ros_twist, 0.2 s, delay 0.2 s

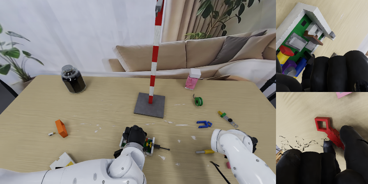R 351 -450 14, 0 -1 -100, -31 95 -1, 28, tips 9 -130 203, 18 -158 194, -4 -128 129, 4 -129 100, 23 -132 101. L 392 24 29, 9 27 -96, 98 -22 3, 67, tips -40 112 201, -22 199 197, -21 139 96, -6 135 87, 10 128 81. Camera 161 -12 621, 68 1 -74, 0 -100 -1

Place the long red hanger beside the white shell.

right_twist: {linear: {x: 0.001, y: 0.001, z: 0.004}, angular: {x: 0.00, y: 0.00, z: 0.00}}
right_gripper: {position: 0.032}
right_thumb: {thumb_x: 0.000, thumb_y: 0.000, thumb_z: 0.000}
right_index: {index_x: 0.000, index_y: 0.000, index_z: 0.000}
right_middle: {middle_x: 0.000, middle_y: 0.000, middle_z: 0.000}
right_ring: {ring_x: 0.000, ring_y: 0.000, ring_z: 0.000}
right_little: {little_x: 0.000, little_y: 0.000, little_z: 0.000}
left_twist: {linear: {x: 0.000, y: 0.000, z: 0.000}, angular: {x: 0.00, y: 0.00, z: 0.00}}
left_gripper: {position: 0.024}
left_thumb: {thumb_x: 0.000, thumb_y: 0.000, thumb_z: 0.000}
left_index: {index_x: 0.000, index_y: 0.000, index_z: 0.000}
left_middle: {middle_x: 0.000, middle_y: 0.000, middle_z: 0.000}
left_ring: {ring_x: 0.000, ring_y: 0.000, ring_z: 0.000}
left_little: {little_x: 0.000, little_y: 0.000, little_z: 0.000}
